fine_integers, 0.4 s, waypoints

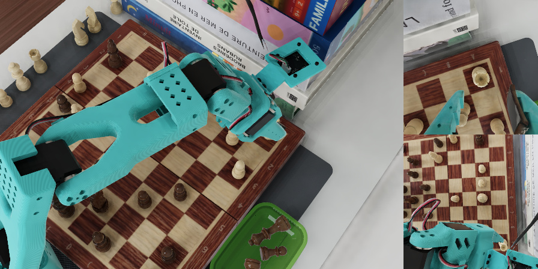R 300 -99 80, 51 -14 -85, -28 -96 -1, 25. Camera 51 -206 555, 35 29 -89, 64 -77 1
30014,-9891,7951,29275,-4152,8372,2509

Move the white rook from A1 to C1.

31017,-9901,6023,29267,-4139,8421,2622
